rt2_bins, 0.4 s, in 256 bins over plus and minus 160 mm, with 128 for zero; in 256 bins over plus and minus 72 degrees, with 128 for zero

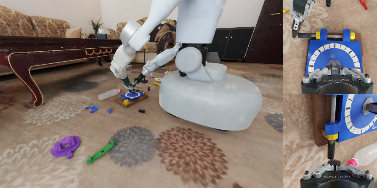R 536 -55 47, 53 40 -75, 16 82 55, 2. L 440 61 59, -9 -45 -89, -98 19 0, 14. Camera -126 840 474, 47 -78 -41, -86 -52 0

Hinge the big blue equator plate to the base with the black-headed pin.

0 123 129 130 128 128 128 252 128 128 128 128 128 128 255
